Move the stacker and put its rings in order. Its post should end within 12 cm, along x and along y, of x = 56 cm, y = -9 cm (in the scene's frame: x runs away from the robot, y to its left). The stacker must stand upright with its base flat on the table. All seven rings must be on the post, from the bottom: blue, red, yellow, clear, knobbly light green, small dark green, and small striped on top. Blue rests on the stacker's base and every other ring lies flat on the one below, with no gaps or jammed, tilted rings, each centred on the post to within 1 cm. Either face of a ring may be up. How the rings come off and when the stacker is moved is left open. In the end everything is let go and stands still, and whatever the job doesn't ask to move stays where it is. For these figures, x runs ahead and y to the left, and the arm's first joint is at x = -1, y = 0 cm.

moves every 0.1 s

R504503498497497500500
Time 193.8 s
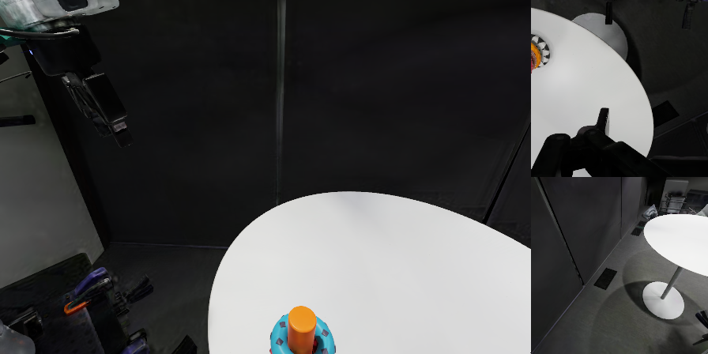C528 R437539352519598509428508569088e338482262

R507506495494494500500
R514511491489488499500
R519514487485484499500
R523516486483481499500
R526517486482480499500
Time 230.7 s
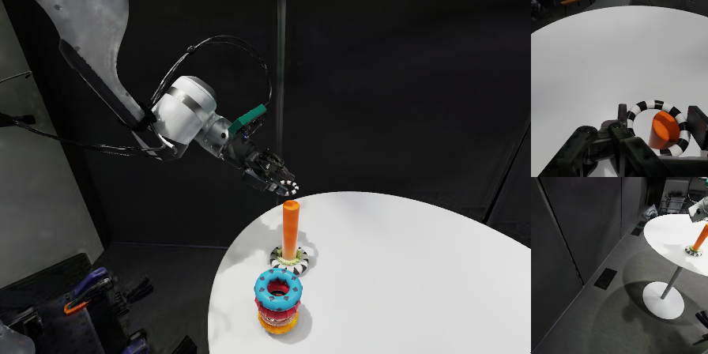C528 R512578386582550471465503406058e409467331

R499503535496500501490
R501507536496500501490
R502508539497500501490
R503508544497500501490
R502506536497501500490
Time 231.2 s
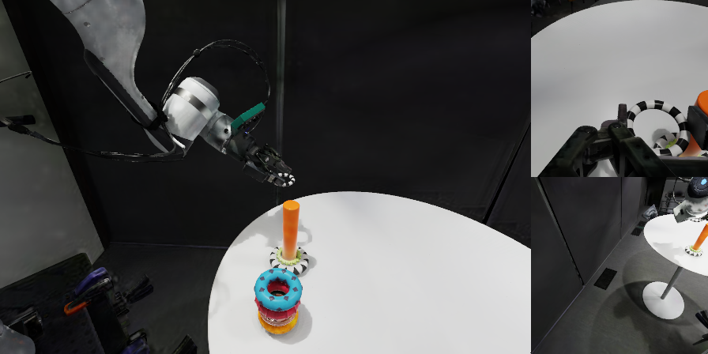C528 R512581401582551472466503406058e413472339

R502514533496501500490
R502523531496501500490
R502531533496501500490
R502524525497501500490
R502529517
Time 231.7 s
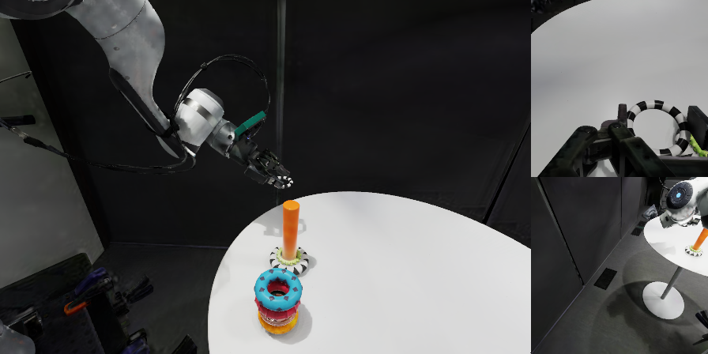C528 R512590411581551472466501406058e418480347

R501534511
R501540507
R502531506
R503532505498500497490
R505533505498499496490
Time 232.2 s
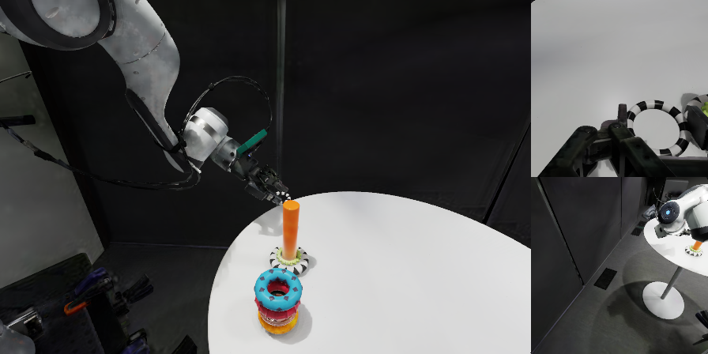C528 R511605412579553470464500407058e422488353

R505537505498499496490
R505528505498499496490
R505531505498498496490
R506530506499498496490
R506530506499498496490
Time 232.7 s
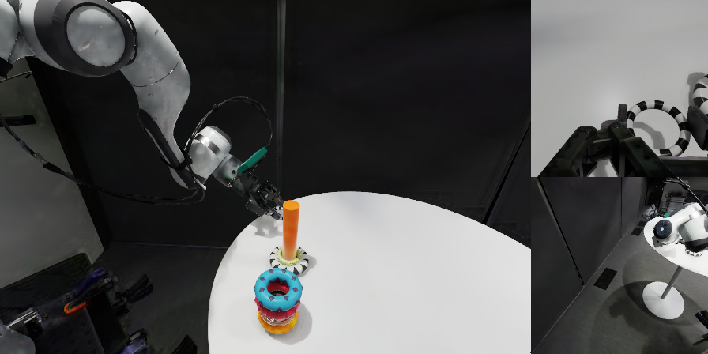C528 R511619412579553469464499407058e425497358

R506524506499498496490
R506520507499498496490
R506516507499497496490
R505513507499497496490
R505509506499497496490
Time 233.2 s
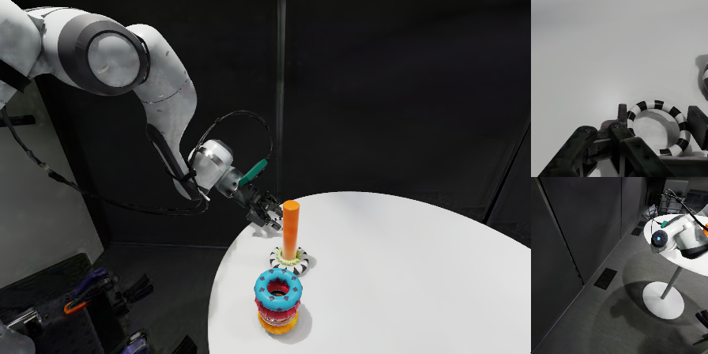C528 R511628412579552468463499407058e427504361

R505507506499497497490
R505506506499497497490
R505505506499497497490
R505505506500497497490
R504506506500497497490
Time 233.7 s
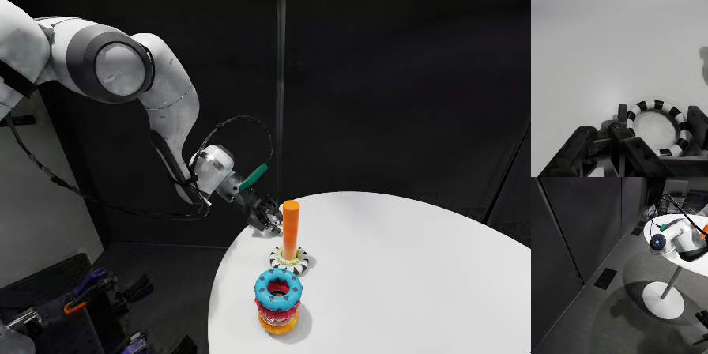C528 R511632412579552468463499407058e428506362

R504504506500497497490
R504501506499497497490
R503500506499497497490
R503500505499497497490
R503500505499497497490
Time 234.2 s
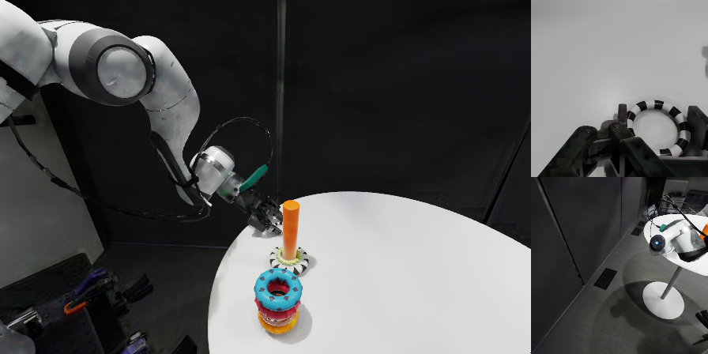C528 R511632412580552468463499407058e428507363

R502500505499497497490
R502500504500497498490
R501500503
R501500502
hold
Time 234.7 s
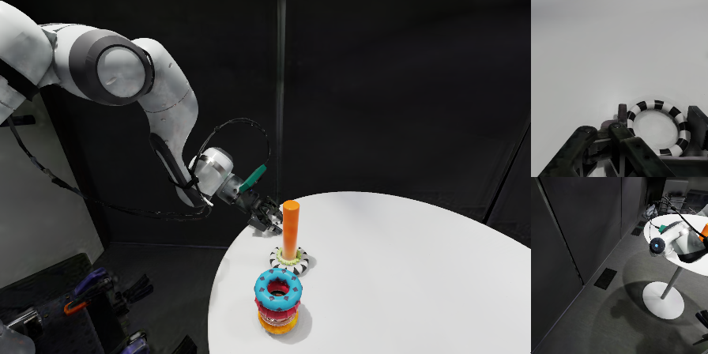C528 R512632413582549470466500406058e427508364

hold
R500501500500500501521
R499501499500500501521
R499501499500500500520
R500499499500501500511
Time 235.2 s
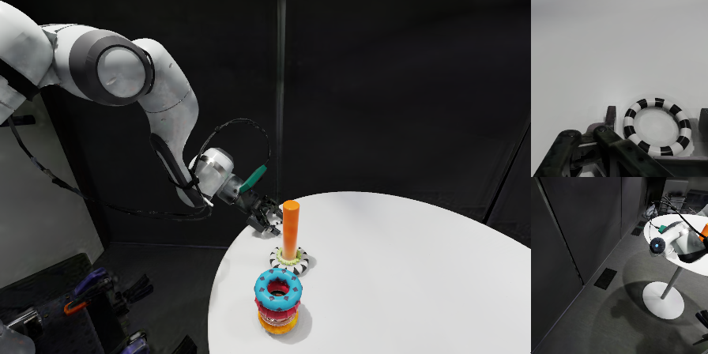C528 R512633414581550471466500406078e426508364

R492493501
R484487503
R475480496
R467472488
R468468470499502500505
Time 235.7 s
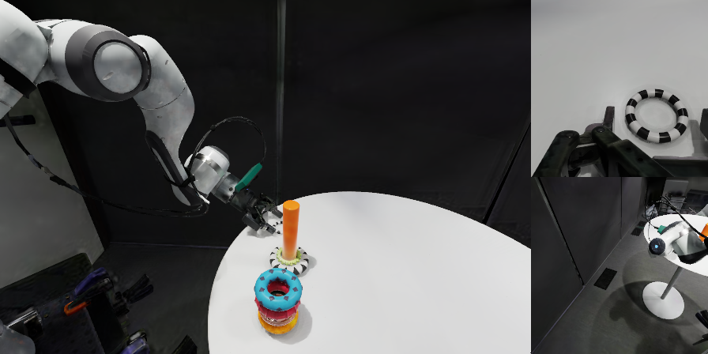C528 R508632415582551472467501405079e425505364

R472466455498502500505
R478468449498503500500
R482469445
R484470444
R485472446
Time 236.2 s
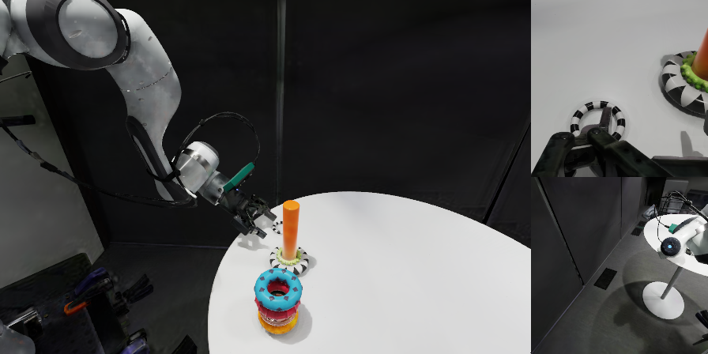C528 R502625400581550469465499406084e422494358

R489476449
R492480455
R495483461
R496485467
R497486474
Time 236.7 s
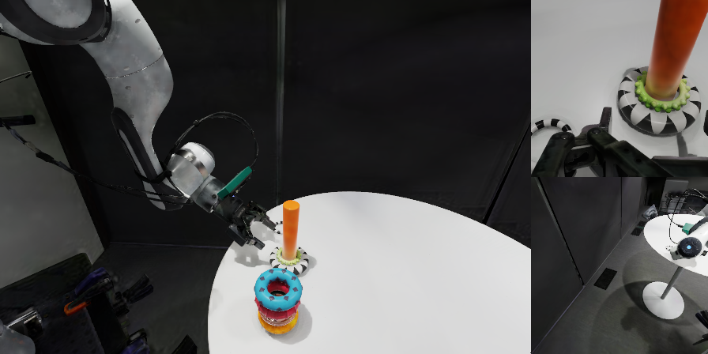C528 R502621386581550469465499407084e421487353

R499489481
R501491486
R503493489
R504494490
R505495490
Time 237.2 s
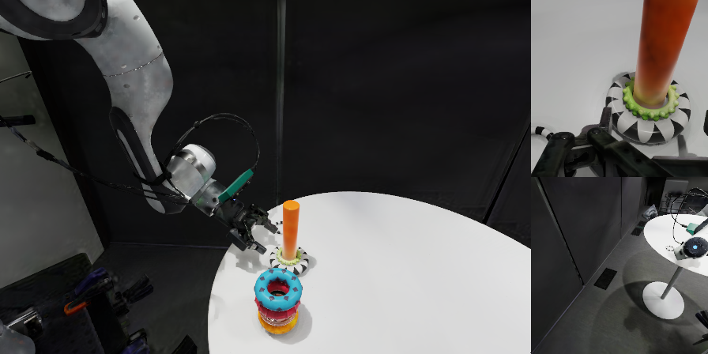C528 R503621382581550469465499406084e421486351

R506496491
R504496492
R502495494
R500495496
R499495497
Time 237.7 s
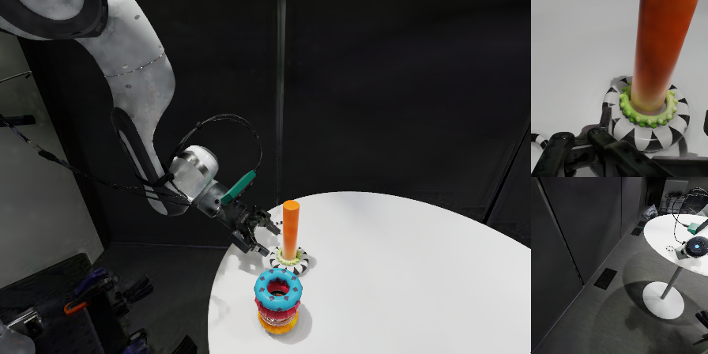C528 R505621381581550469465499406084e422486351

R499495497
R499495497
R499495497
R498495498
R498495499
R498496500
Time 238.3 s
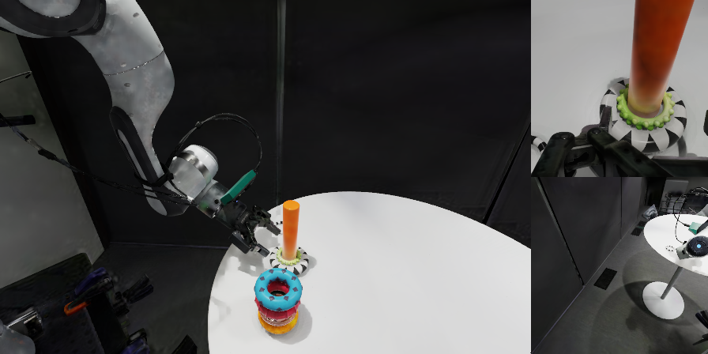C528 R505621380581550469465499406084e421485350

R498498501
hold
hold
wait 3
R508505499
R515509497
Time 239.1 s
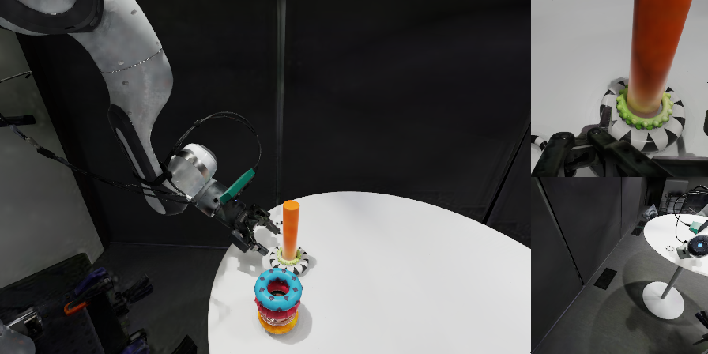C528 R504620380581550470465500406084e422484349

R521513496
R524517496
R524519498
R523519499
R521518501
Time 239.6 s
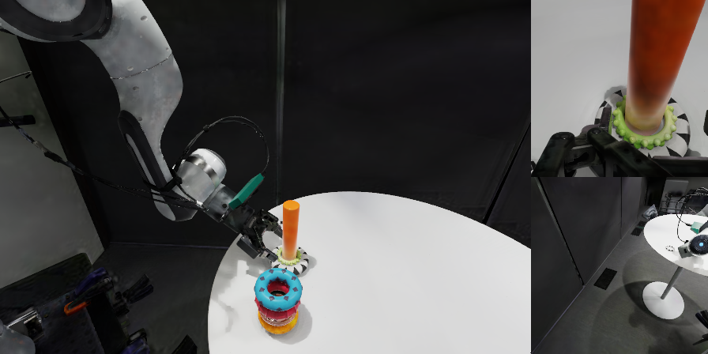C528 R510623377581550470465499406084e425486349

R520517501
R516515502
R512512503
R509510504
R507508504
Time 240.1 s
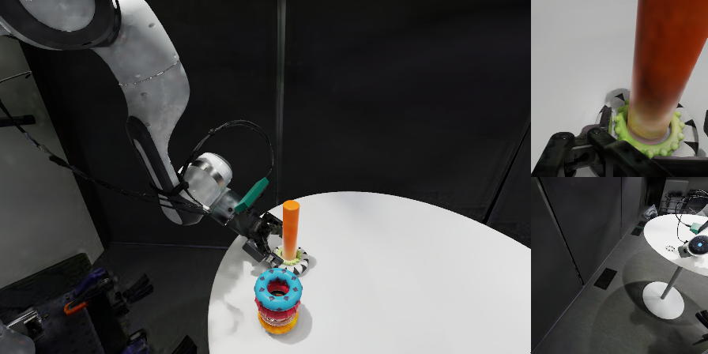C528 R513625377581550469465499406084e427489349

R507508504
R506508504
R506507503
R504505503
R502503502500499499472
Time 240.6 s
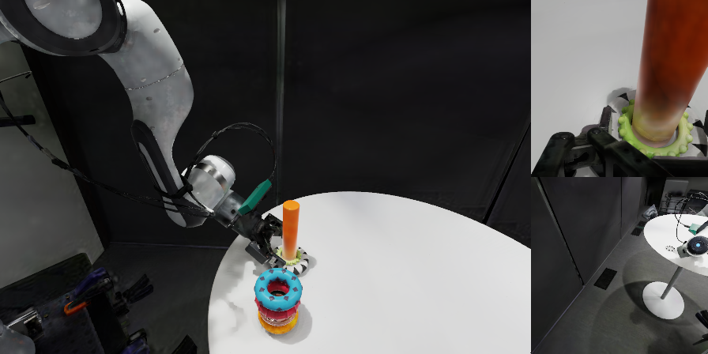C528 R515627377581551469465499406083e428491350

R500500502500499499472
R499498502500499499475
R498497501500500499485
R499498500500500500490
R499498498500500500490
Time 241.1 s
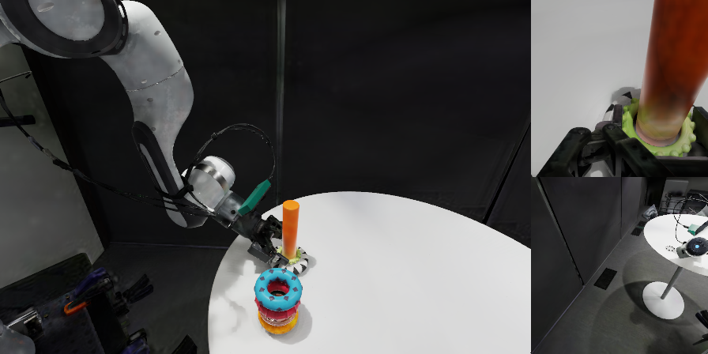C528 R515627378581550470466500406066e427491351

R499498498500500500490
R499498498
R499498498
R499498499
R499498499
R497486497
R496474496
R495452495
R493434494
R491420492
R489414490
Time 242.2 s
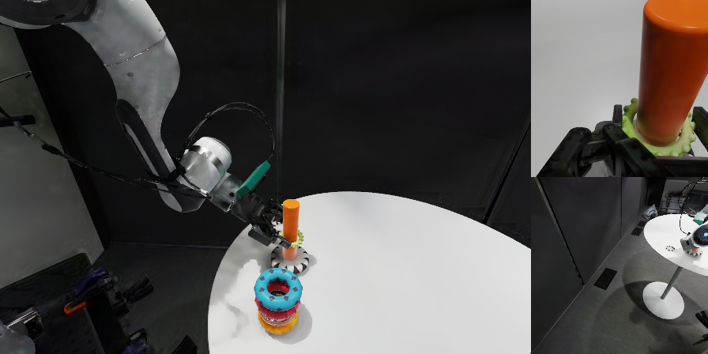C528 R516610379583548472466502406066e421481345

R487418489498501503490
R487424488498501503490
R487436489498501504490
R489446490498501504490
R483460501498501504490
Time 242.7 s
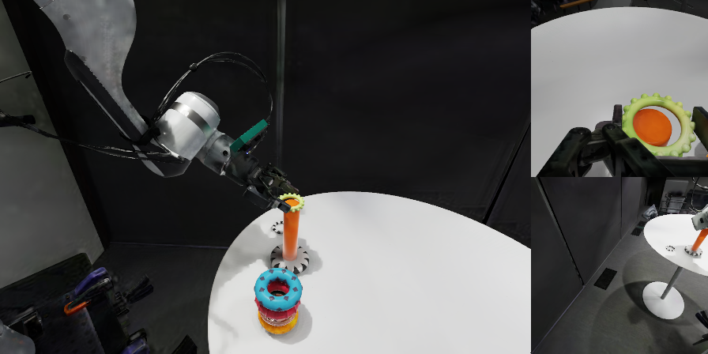C528 R514584378583548471466503406066e409468333

R478472511498501504490
R470488524498500504490
R466499531498501503490
R465506533497501502490
R475506523496502501490
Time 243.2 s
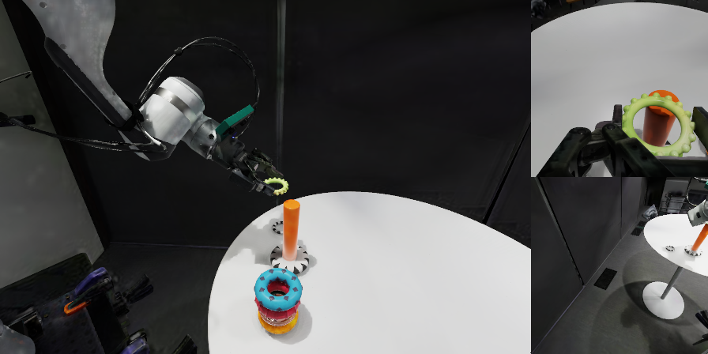C528 R504579388583550474468503405066e405466332

R480516520496503501490
R484526519497503501490
R484535523497504501490
R489530519498504501490
R493536514498504500490
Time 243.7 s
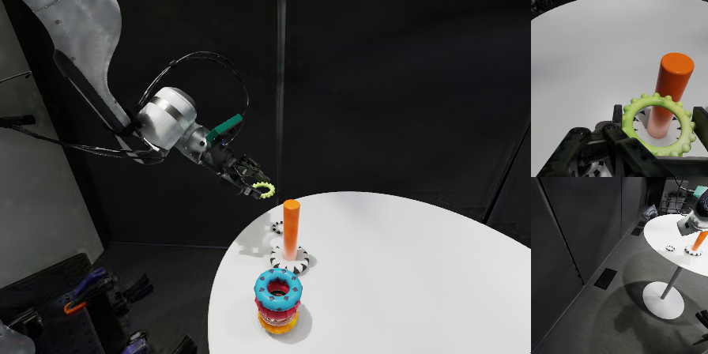C528 R497588394582550474469501405066e406469338

R497541509498504500490
R499547506498504500490
R501538506498503499490
R503539506498502498490
R505541506498502498490
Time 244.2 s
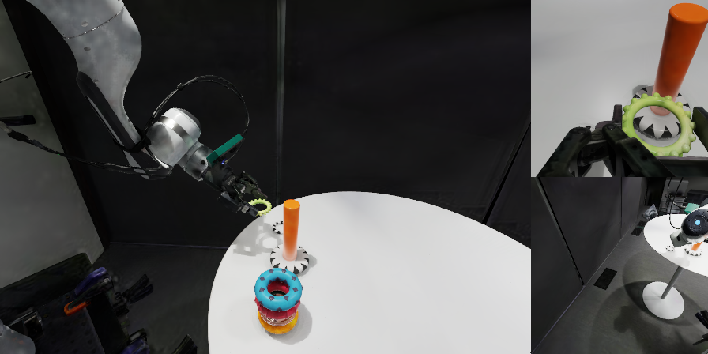C528 R495602395581552472467501406066e411475346

R505546506498502498490
R505537505498502498490
R506540505498501498490
R506539505498501497490
R506539505499501497490
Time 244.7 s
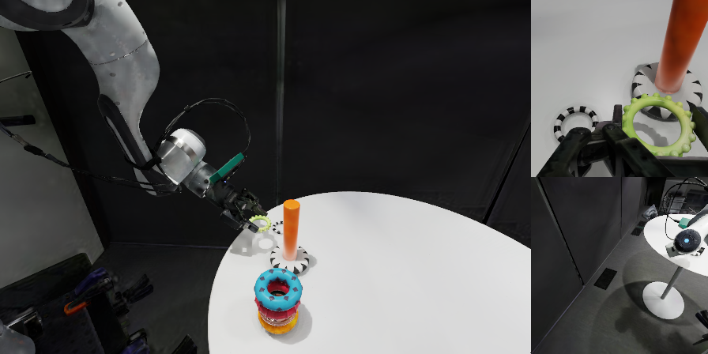C528 R495616395581552471466500406066e416483353

R505533505499501498490
R505529505498501498490
R505525505498501498490
R505522504499501497490
R505518504499501497490
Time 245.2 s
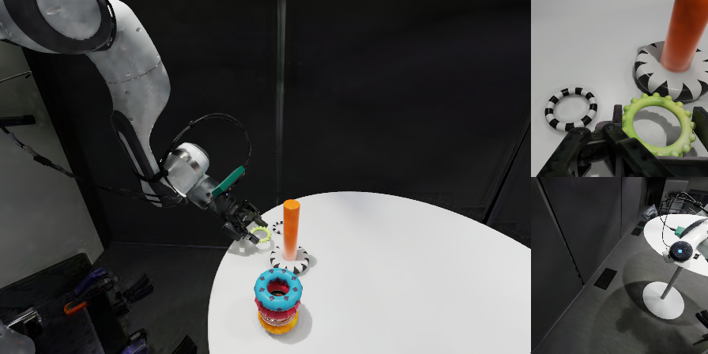C528 R495626396581552471466500406066e419490357

R505516503
R505513503
R504512503
R504512503
R503512503
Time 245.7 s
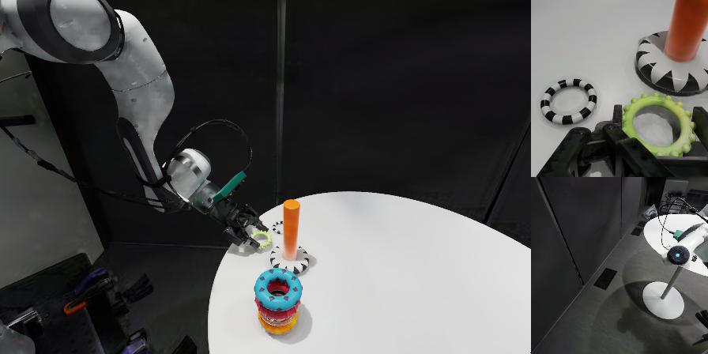C528 R496630396581552471466501406066e420493359

R503511502
R503508502
R504505502
R504503502
R504502502
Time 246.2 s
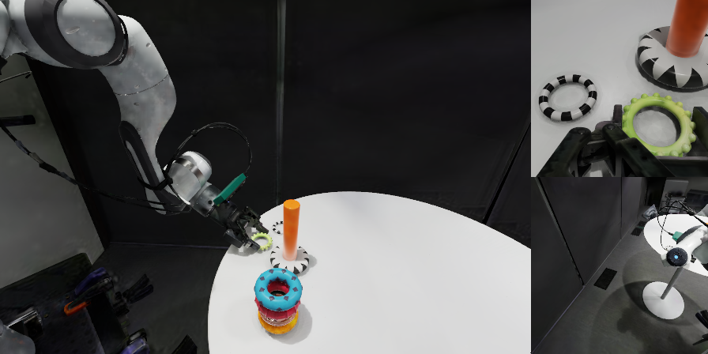C528 R496632396581551471466501406066e420495360

R502503502
R501503501
R500502500
hold
hold
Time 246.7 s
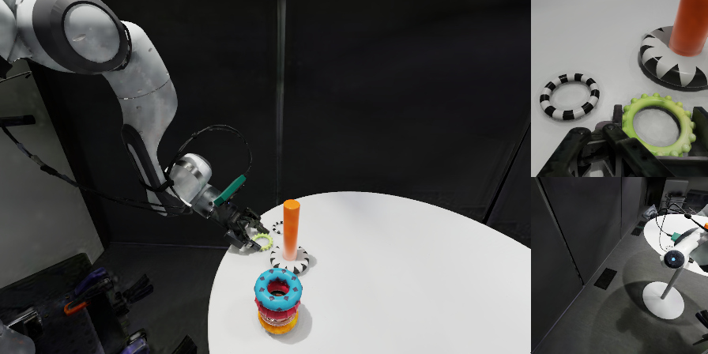C528 R497633397582549470466500406066e420497361

hold
hold
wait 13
R499499499500500501518
R499500499500500501518
R499500498500500501518
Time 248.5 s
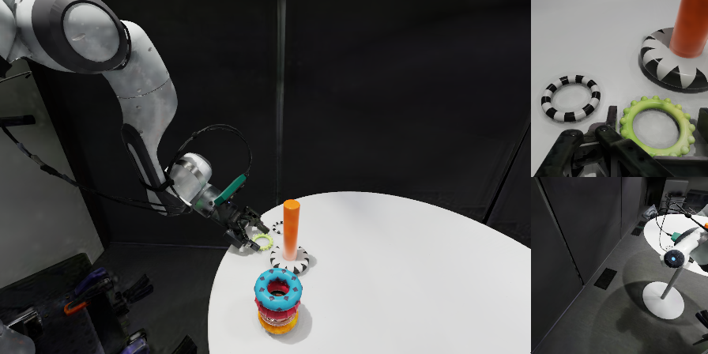C528 R497632397582549470466500406079e420497361

R499501498500500501509
R490494501
R480488504
R474481500502501500500
R471475496503502499500
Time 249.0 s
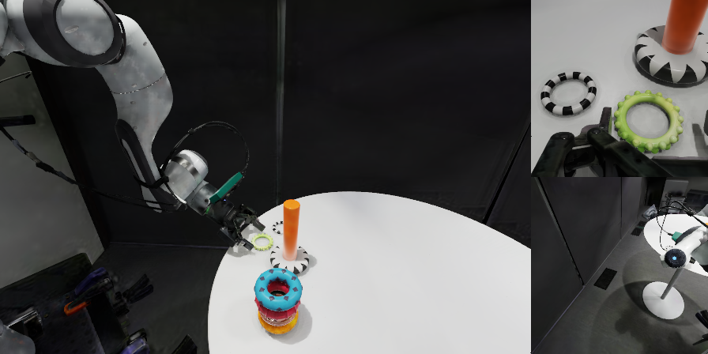C528 R492630396581551470464501407084e419494360

R477476491509506496460
R484479488514510494460
R489481482518512492461
R491483478520514492471
R492482473521514492481
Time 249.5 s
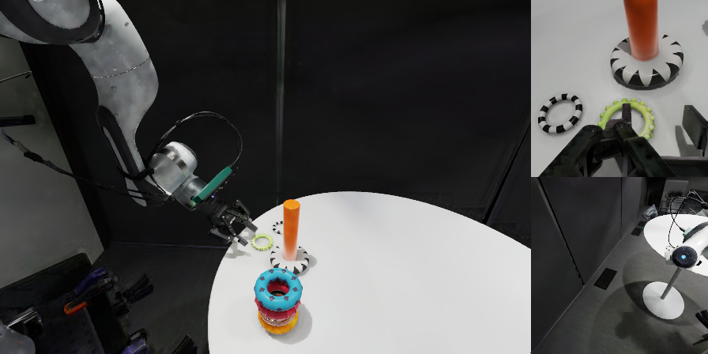C528 R487624391580551469453521414047e415486356

R494481471522514492491
R495481470522514492500
R495481471523514493500
R495481472524513493500
R495481473524512493500
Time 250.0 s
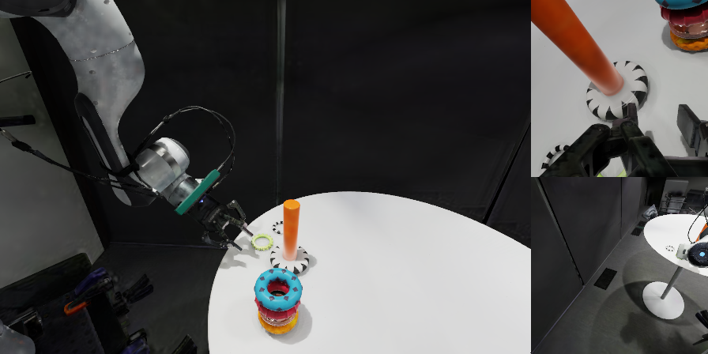C528 R485618378578552466440548435042e412478349

R496481474524512493500
R496481475524511493500
R497480475524511492500
R497480475524511492500
R497480475524512492500
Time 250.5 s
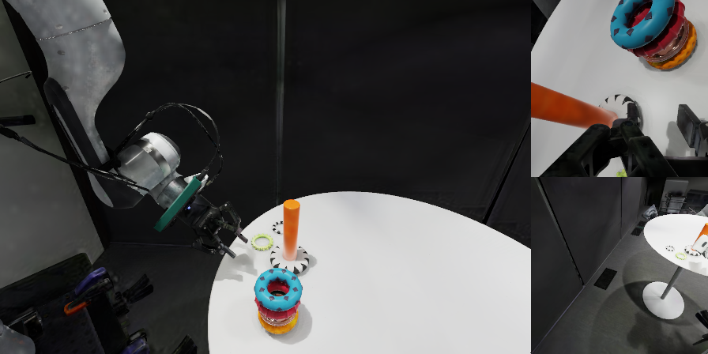C528 R482612367577554466437568464042e408471340

R497480476524511493500
R497479476524511492500
R498479476523511492500
R499481480523511492500
R501484484524511492500
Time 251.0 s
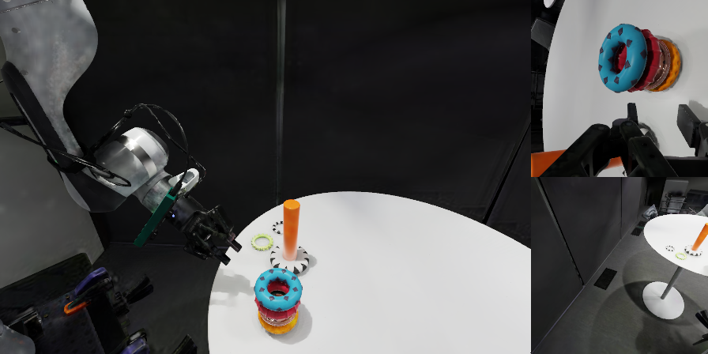C528 R480606356576556468440580497042e403464330

R504486485522510493500
R507488486518508494500
R508490489514505495500
R511494493509502497500
R512498496505500498500
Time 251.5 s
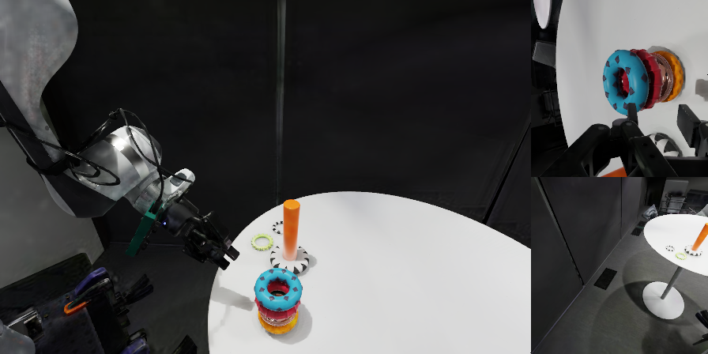C528 R480604349576557469446582519042e401462324

R514500498503498499500
R515501500502497499500
R515502500501497500500
R515503501
R515504501
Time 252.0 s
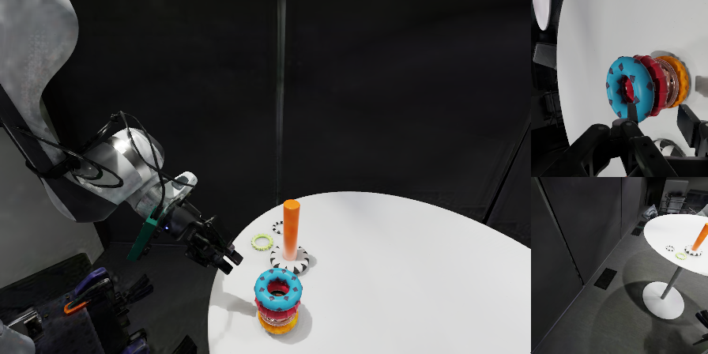C528 R482604346576557469447582520042e401462323

R514503503
R512503505
R511503506
R510503507
R510503507
R510503507
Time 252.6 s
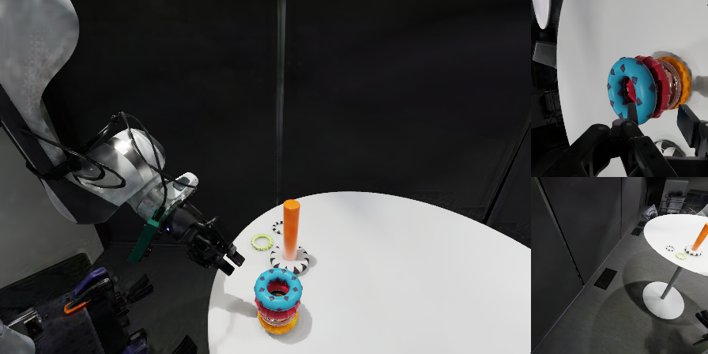C528 R483604346576557470446582520042e402462322

R510503506
R508503505
R506503504
R503502503
R501501502
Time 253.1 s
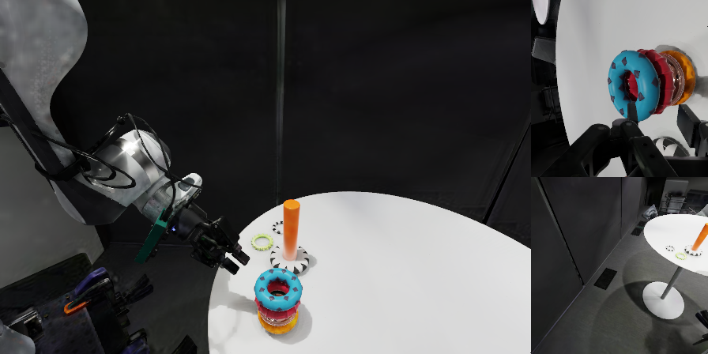C528 R486605347577557471446582519042e403462324

hold
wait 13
R506503497
R512508494
R518512492
R522517490
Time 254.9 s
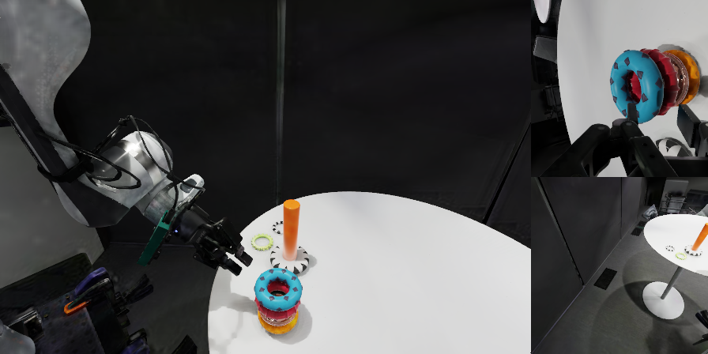C528 R488605346578557472447582519042e404463324

R522519491
R521520493
R520520494
R519520495
R515517496
